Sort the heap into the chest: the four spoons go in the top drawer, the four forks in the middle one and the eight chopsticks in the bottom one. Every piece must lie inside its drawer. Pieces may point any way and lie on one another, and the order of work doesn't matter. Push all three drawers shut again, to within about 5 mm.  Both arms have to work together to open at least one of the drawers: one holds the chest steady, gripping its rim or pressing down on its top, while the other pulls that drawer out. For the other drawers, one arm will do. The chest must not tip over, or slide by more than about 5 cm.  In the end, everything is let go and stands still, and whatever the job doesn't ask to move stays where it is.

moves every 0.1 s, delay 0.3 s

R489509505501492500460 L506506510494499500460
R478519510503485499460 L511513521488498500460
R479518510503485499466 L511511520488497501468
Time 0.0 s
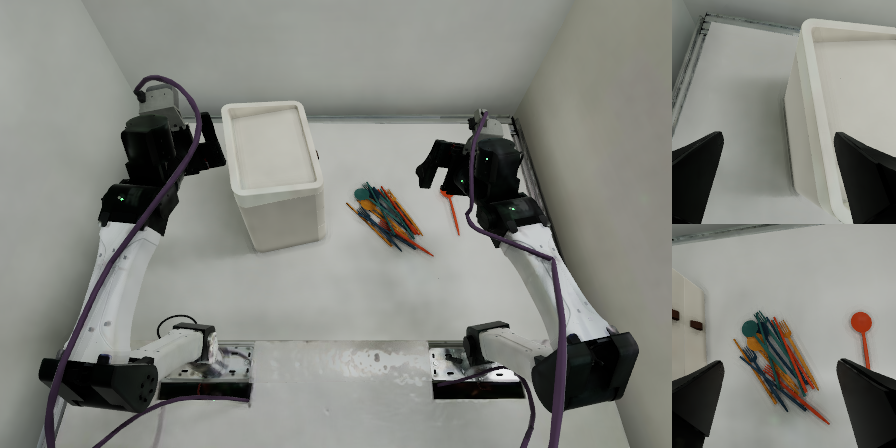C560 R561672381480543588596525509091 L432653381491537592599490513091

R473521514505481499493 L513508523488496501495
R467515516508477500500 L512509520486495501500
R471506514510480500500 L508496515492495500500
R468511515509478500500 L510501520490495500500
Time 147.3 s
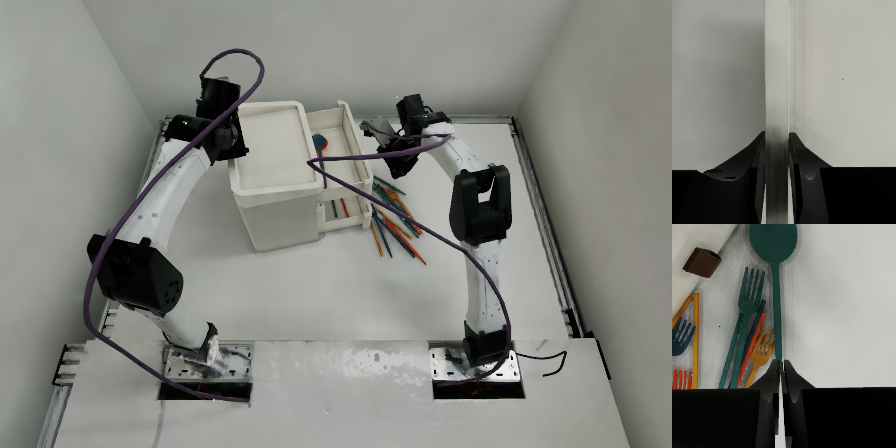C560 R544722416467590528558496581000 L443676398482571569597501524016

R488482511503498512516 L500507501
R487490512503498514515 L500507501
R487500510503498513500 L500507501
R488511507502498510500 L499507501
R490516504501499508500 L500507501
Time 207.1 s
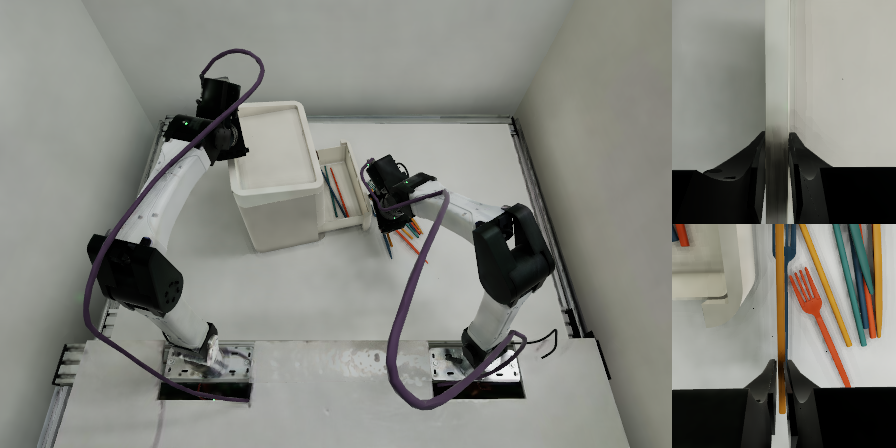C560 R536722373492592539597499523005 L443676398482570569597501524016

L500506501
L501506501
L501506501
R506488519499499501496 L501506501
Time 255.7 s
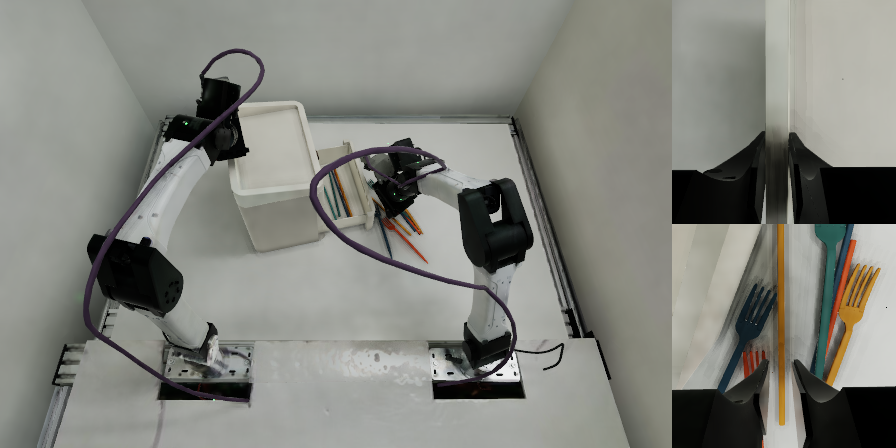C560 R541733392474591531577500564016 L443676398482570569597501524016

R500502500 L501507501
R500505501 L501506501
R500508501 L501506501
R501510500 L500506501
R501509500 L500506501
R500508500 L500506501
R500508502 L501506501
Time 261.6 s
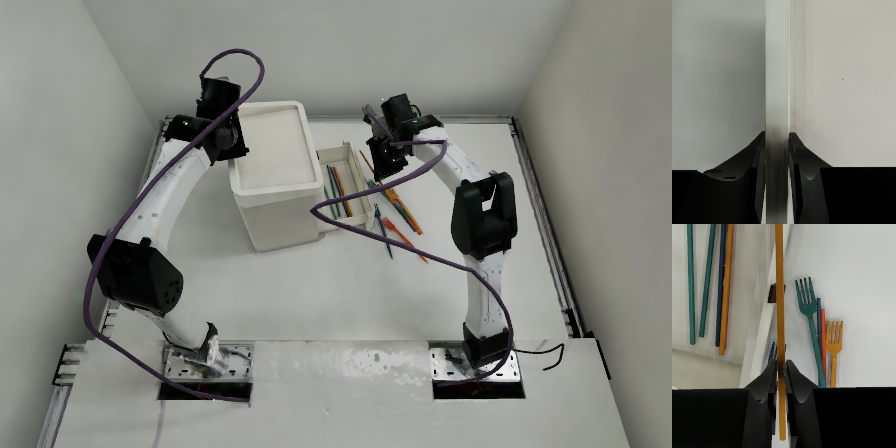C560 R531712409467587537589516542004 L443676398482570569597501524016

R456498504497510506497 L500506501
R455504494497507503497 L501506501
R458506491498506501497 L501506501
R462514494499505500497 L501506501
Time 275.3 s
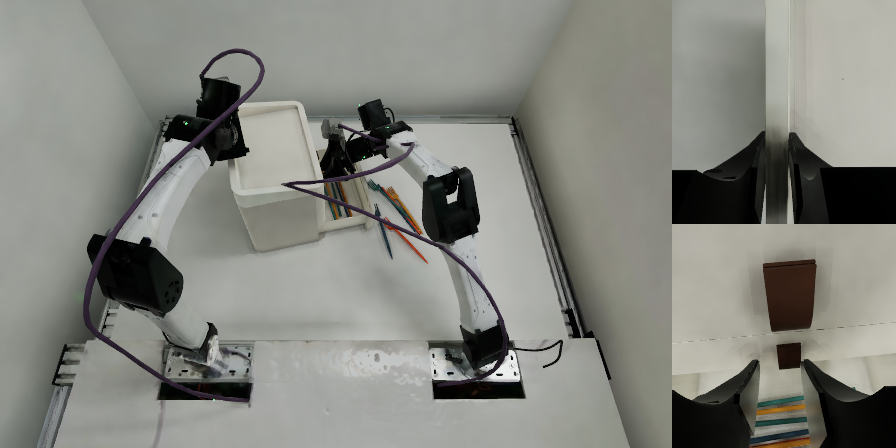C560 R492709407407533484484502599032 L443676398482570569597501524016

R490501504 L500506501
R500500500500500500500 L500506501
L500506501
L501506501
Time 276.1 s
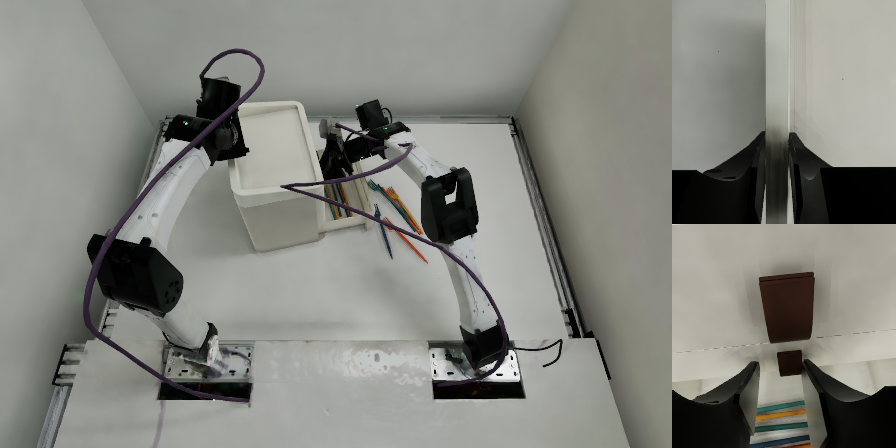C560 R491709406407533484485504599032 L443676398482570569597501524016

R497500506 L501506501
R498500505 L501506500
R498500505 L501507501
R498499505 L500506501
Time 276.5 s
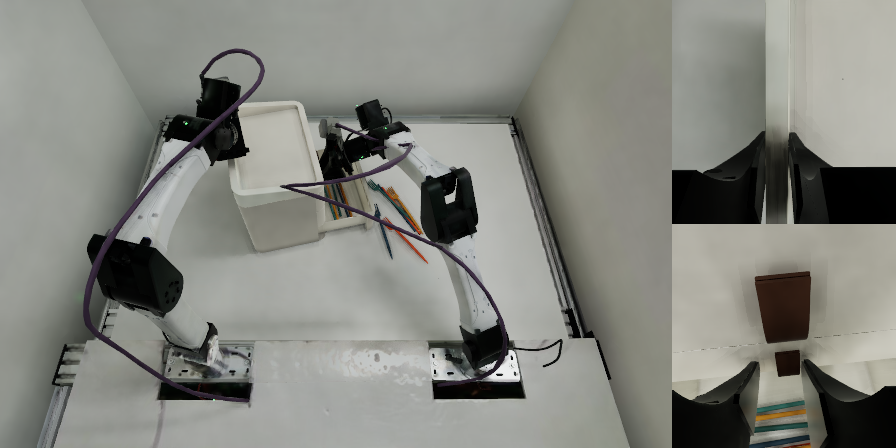C560 R491709407407533484485503599032 L443676398482570569597501524016

R498499505 L500506501
R498499505501502500468 L501507501
R498500505501502500468 L501506501
R498500503500502500479 L501506501
R498499500498501500483 L500506501
R498499500499501500483 L500506501
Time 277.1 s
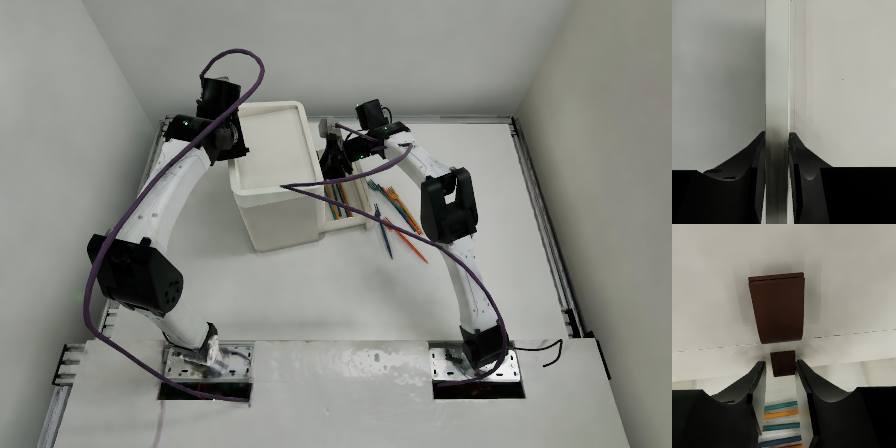C560 R490709408407533485485501599020 L443676398482570569597501524016

R498499500499501500483 L500506501
R502500501 L501506500
R506500503 L501506501
R513500504 L501506501
R519499505498502500490 L500506501
R526499506498503500490 L500506501
R534500508498504500490 L500506501
R539500510498505499490 L500506501
R543500511498506499490 L501506501
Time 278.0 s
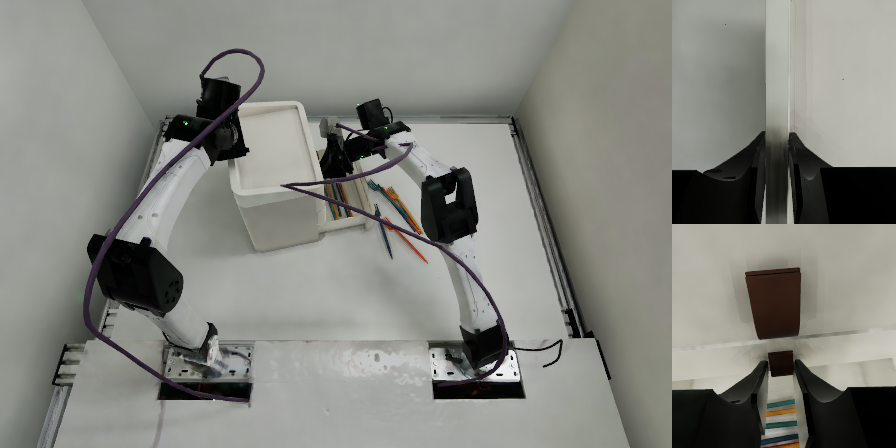C560 R491709408407533486485501599018 L443676398482570569597501524016

R546500512498507498490 L501506501
R547500512498508497490 L501506501
R546500512499508496490 L500506501
R543500512499508496490 L500506501
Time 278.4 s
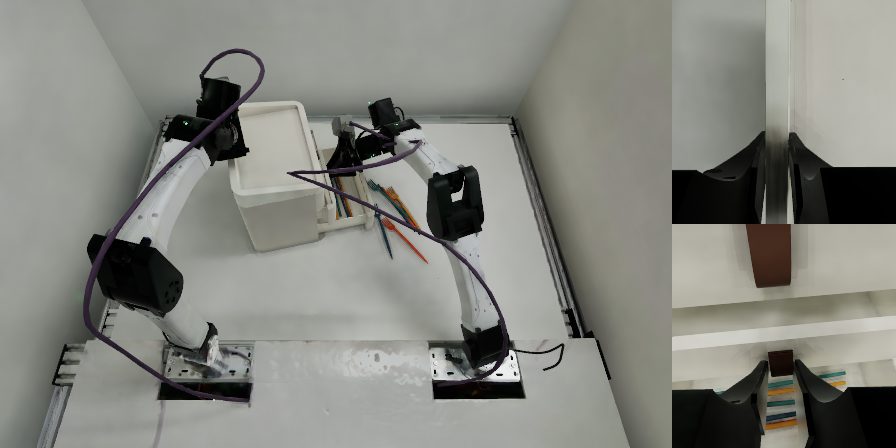C560 R498709410406531486485501599018 L443676398482570569597501524016

R539500511499508495490 L500507501
R531499509499508495490 L501506501
R528499508499507494490 L501506501
R526500508499507494490 L501506501
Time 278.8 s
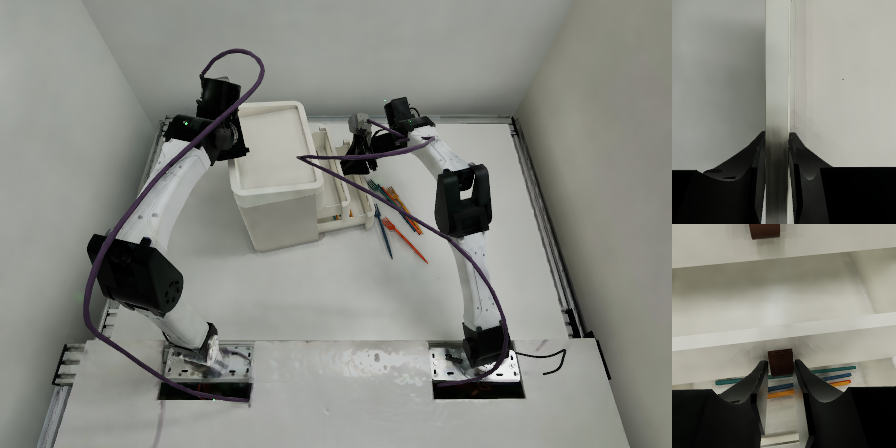C560 R506709411405529487487501599018 L443676398482570569597501524016

R527499508499507494490 L500506501
R528499509499508494490 L500506501
R527499509499508494490 L500506501
R527499509499507494490 L501506501
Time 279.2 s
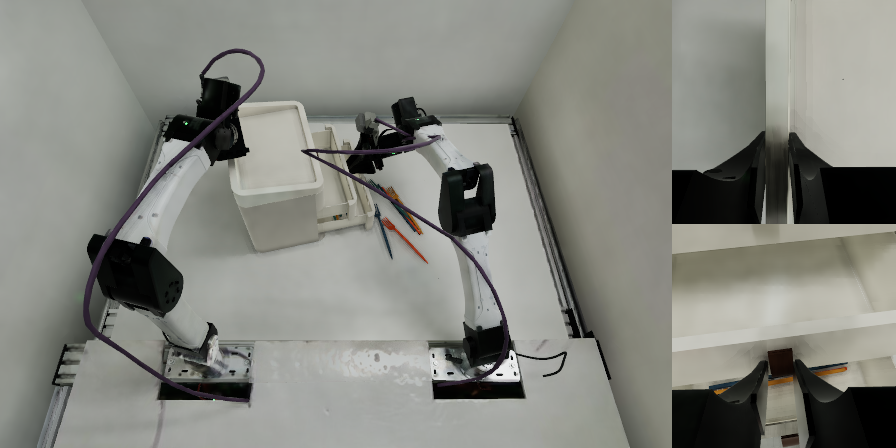C560 R511709412405528489489501599018 L443676398482570569597501524016

R526499508499507493490 L501506500
R524499508499507493490 L501507500
R520499508500507494490 L500507501
R517499507499506494490 L500506501
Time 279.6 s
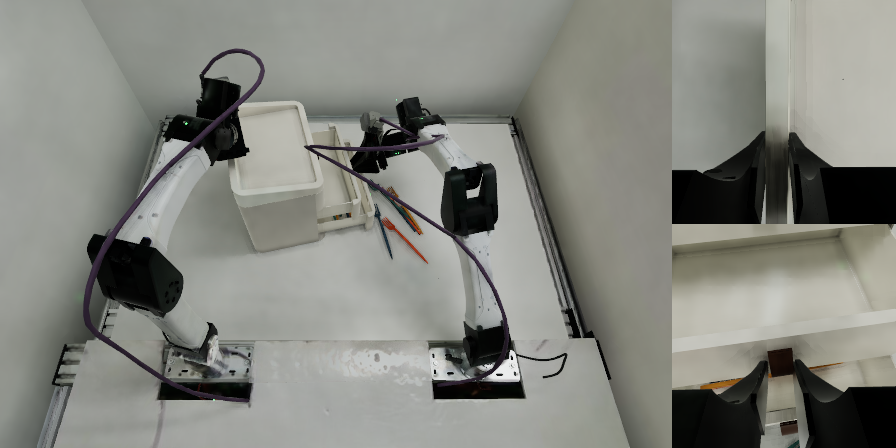C560 R513709413404528490490501599018 L443676398482570569597501524016

R516499506499506494490 L500506501
R516499506499506494490 L501506500
R516499506499506494490 L501506501
R516499506499506494490 L500506501
R516499506499506494490 L500506501
R515499506499506494490 L500506501
R514499505499505494490 L501506501
R510499504500504495490 L501506501
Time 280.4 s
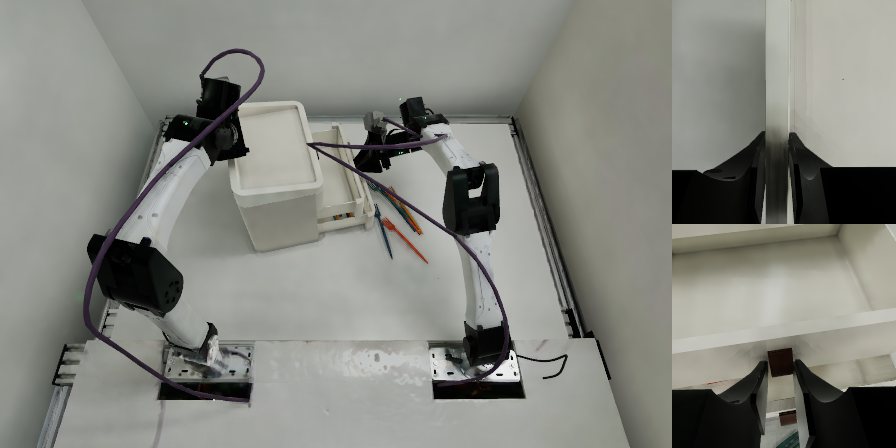C560 R515709414404528490491501600018 L443676398482570569597501524016

R506499503500503496490 L501506500
R504499503501503496490 L500506501
R503499503501502496490 L500506501
R503499503501502497490 L500506501
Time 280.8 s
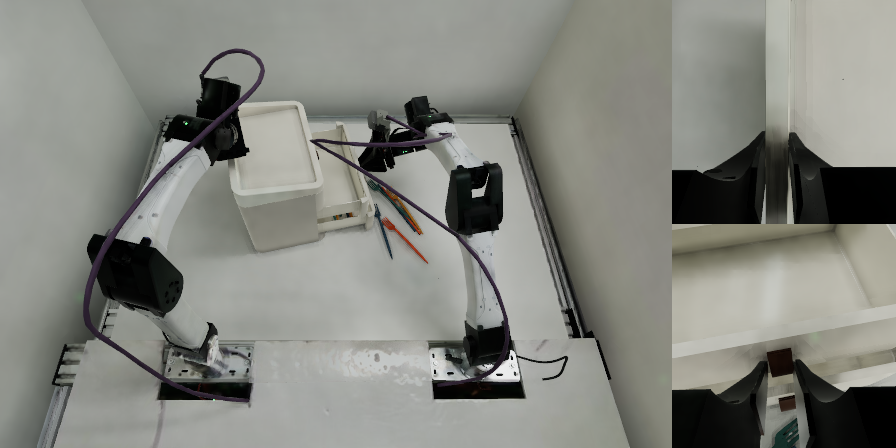C560 R518709414405530493493503600019 L443676398482570569597501524016

R503499503501502497490 L501506501
R503499503501502497490 L501506500
R503499503501502497490 L501506501
R503499503501502497490 L500506501
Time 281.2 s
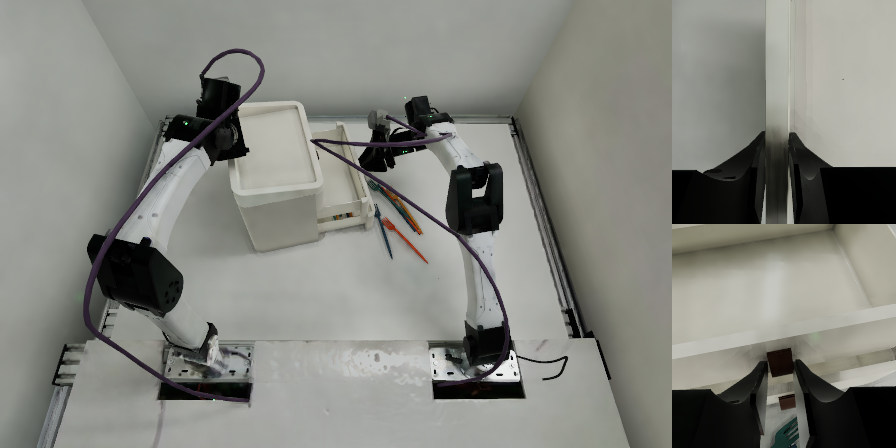C560 R518709414405530493494503600019 L443676398482570569597501524016

R503499503501502497490 L500506501
R502499502501502497490 L500506501
R502498502 L501506500
R501499502 L501506500
R500499502 L501506501
L500506501
L500506501
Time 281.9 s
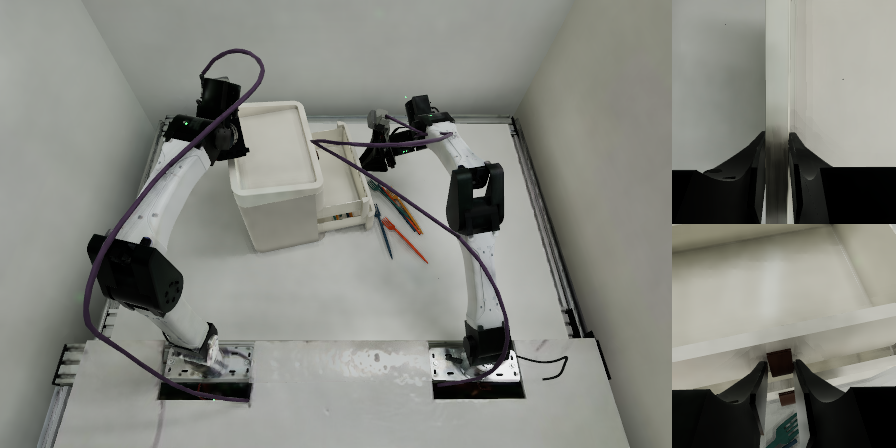C560 R519709414406533494495504600019 L443676398482570569597501524016

R500499502502500501516 L500506501
R500499502502500501516 L501506501
R500499502502500501515 L501506500
R496496498502498503500 L501506500
R490494495501496504500 L500506501
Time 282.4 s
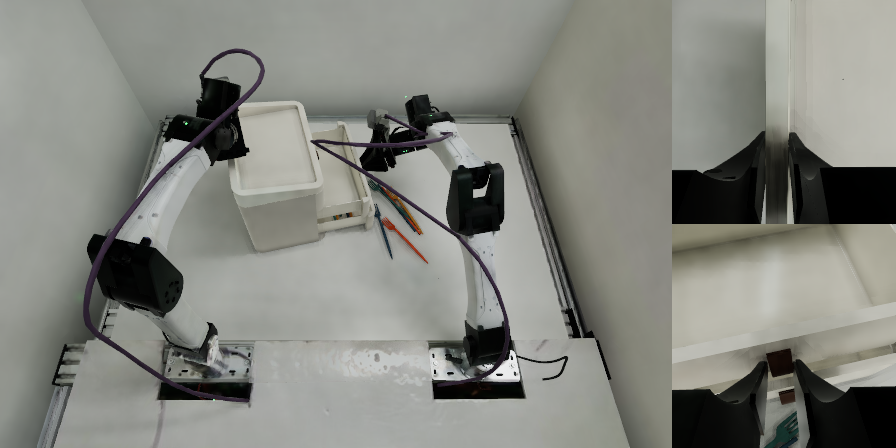C560 R520710415406534496497504600026 L443676398482570569597501524016

R489493494501496504500 L500506501
R489492494501496504500 L500506501
R503487493501500503500 L501506500
R517482491500504501500 L501506500
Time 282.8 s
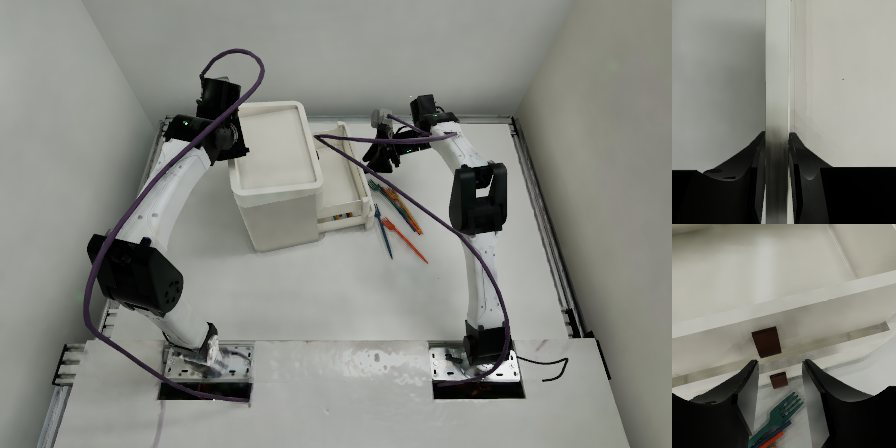C560 R523711417407537499500504600034 L443676398482570569597501524016

R520481491500505500500 L501506501
R520482486500509496500 L500506501
R516491479498512492500 L500506501
R511503467494514489500 L500506501
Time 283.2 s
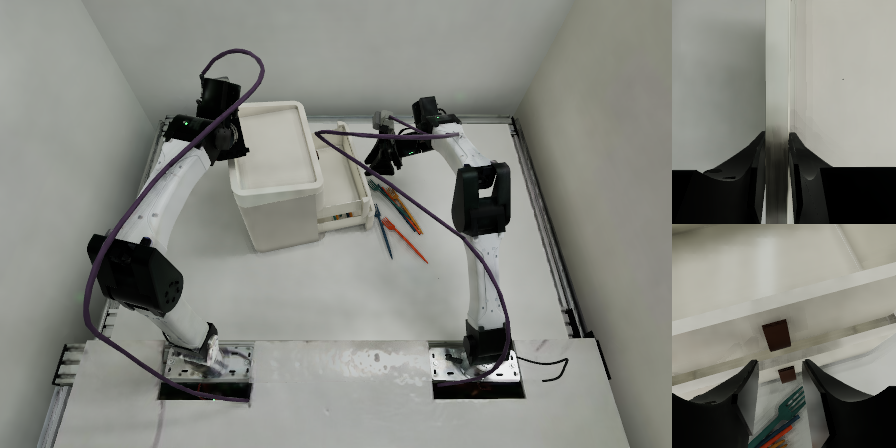C560 R525711414408538500503506600034 L443676398482570569597501524016

R507504468495515487500 L501506500
R507505472496516486500 L501506501
R506507473495516485500 L501506500
R507509472494516484500 L500506501
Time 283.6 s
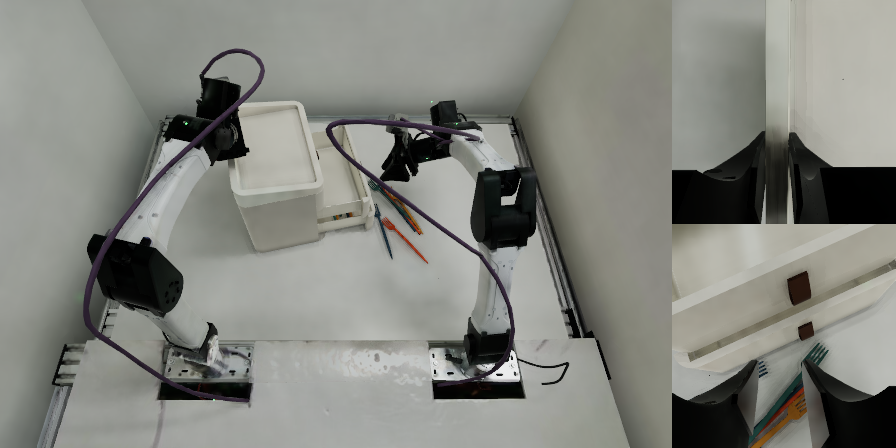C560 R535708406413548512519510598034 L443676398482570569597501524016

R508511471493517484500 L500506501
R510513469493517484500 L500506501
R511513468492518484500 L500506501
R512512469492518483500 L501506501
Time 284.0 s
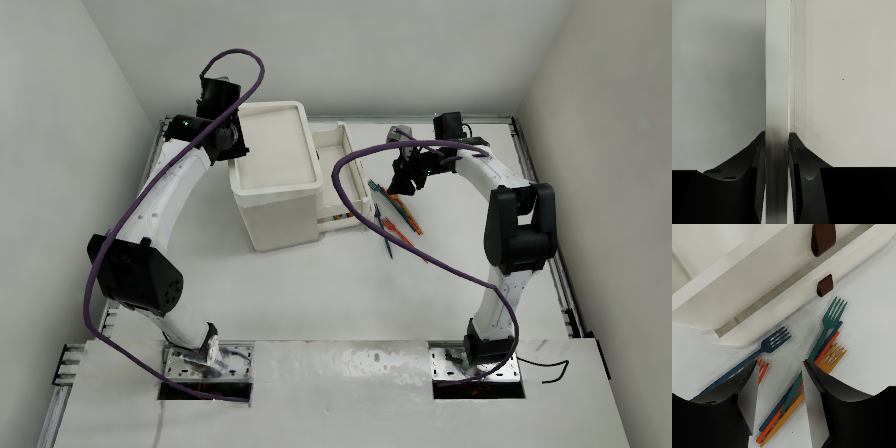C560 R540709396426563523538511592034 L443676398482570569597501524016

R512512469492518483500 L501506501
R513514467491518483500 L501506500
R515517463490518483500 L500506501
R514523464489516484500 L500506501
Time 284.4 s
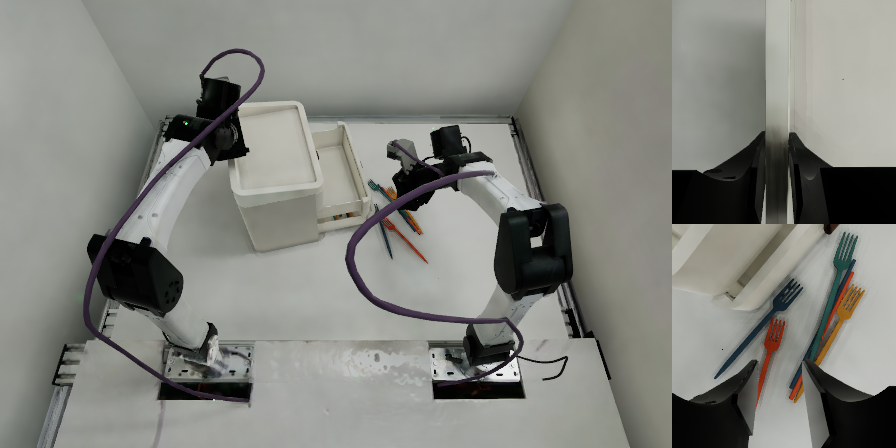C560 R545711386444576531557509582034 L443676398482570569597501524016

R512526468490514486500 L500506501
R508527474491511488500 L501506500
R504521482494507492500 L501506500
R499519490496503496500 L501506501
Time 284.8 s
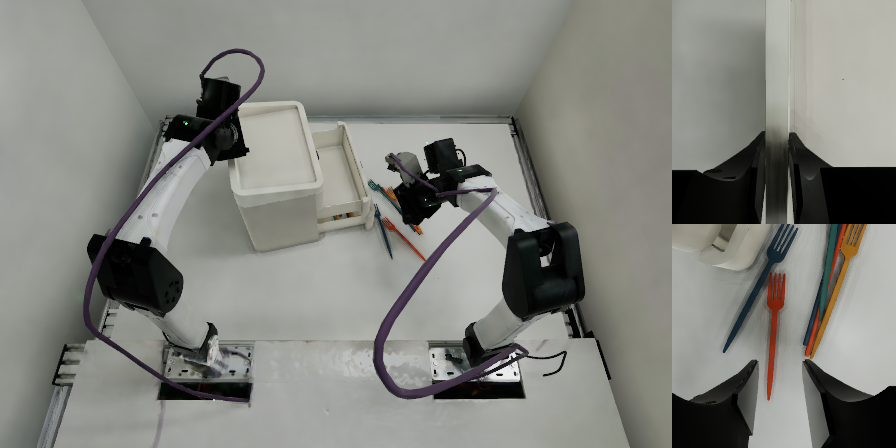C560 R550714376463586534572503569034 L443676398482570569597501524016

R496517495 L500506501
R493518498 L500506501
R491517500500497501500 L500506501
R490516502500496501500 L501506500
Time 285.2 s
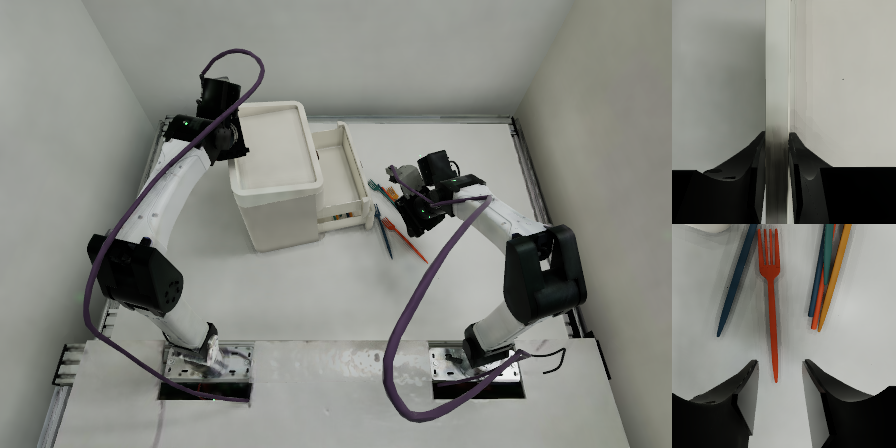C560 R554719371475591532579500561034 L443676398482570569597501524016

R490516502500496501500 L501506500
R489517502499496501500 L501506500
R489519500498496501500 L500506501
R489518499498495501500 L500506501
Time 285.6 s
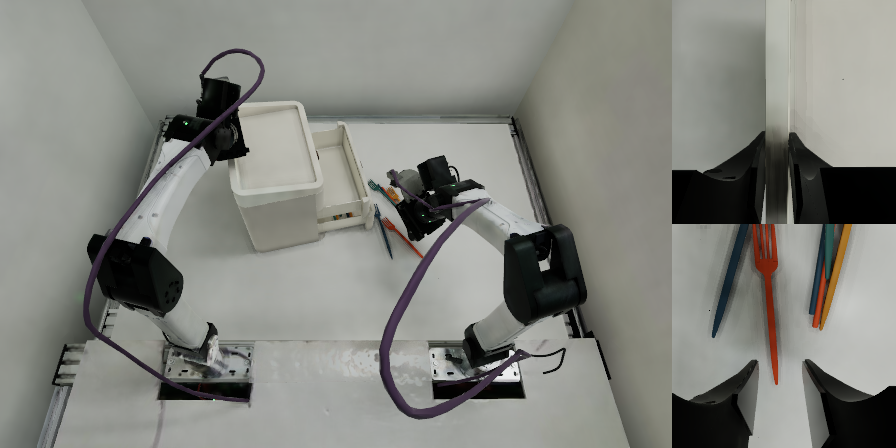C560 R555722370476591533580500560034 L443676398482570569597501524016

R490517499497495501500 L500506501
R490515498497495500500 L500506501
R490514499497495500500 L501506501
R490513499497495501500 L501506500
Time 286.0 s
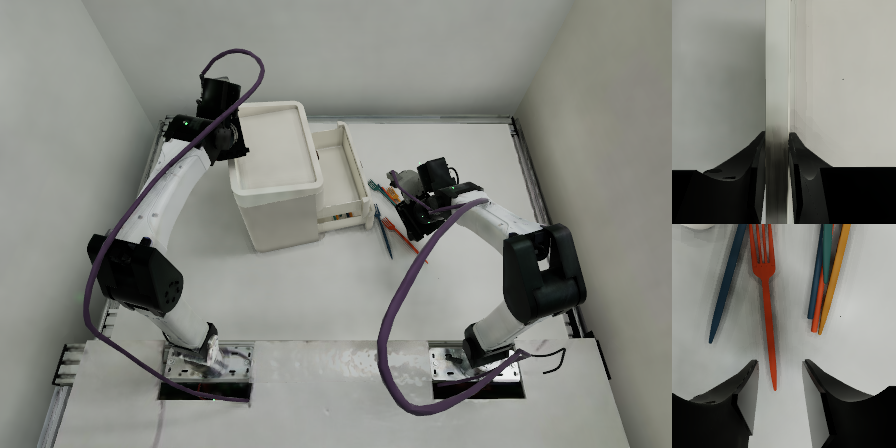C560 R555724371476591534580499559034 L443676398482570569597501524016

R489513499497495501500 L501506500
R489513498497495501500 L500506501
R490513498497495501500 L500506501
R490513498497495501500 L500506501
R490513498497495501500 L501507500
R490513498497495501500 L501506500
R490513498497495501500 L501506501
R491512497497495501500 L500506501
R492508497498496501500 L500506501
R494502498499497501500 L500506501
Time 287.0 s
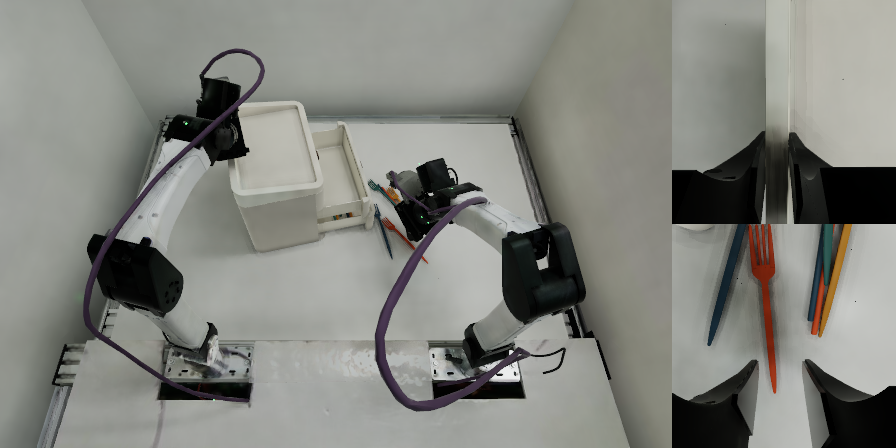C560 R554725371476591534580499560034 L443676398482570569597501524016

R496500500 L501506500
R496499500 L501506500
R497499500 L501506501
R497499500 L500506501
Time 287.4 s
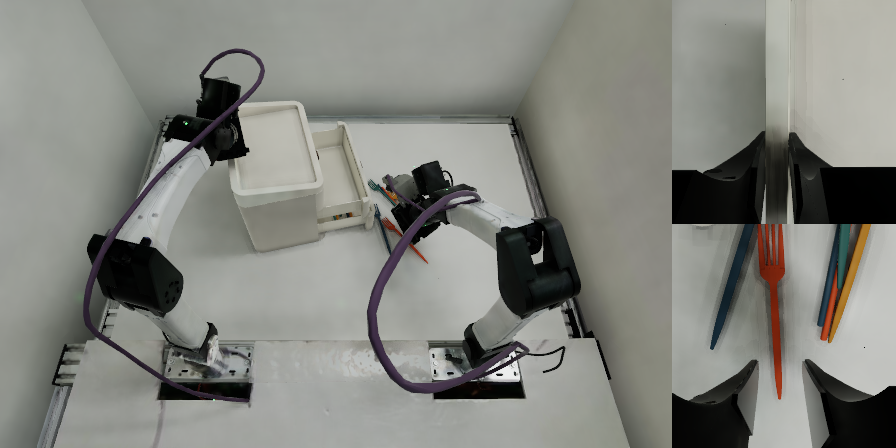C560 R553727370476592532579500561034 L443676398482570569597501524016

R497499500 L500506501
R497499500 L500506501
R497499500 L500506500
R497499500 L501506500
R497499500 L501506501
R498499501 L501506501
L500506501
L500506501
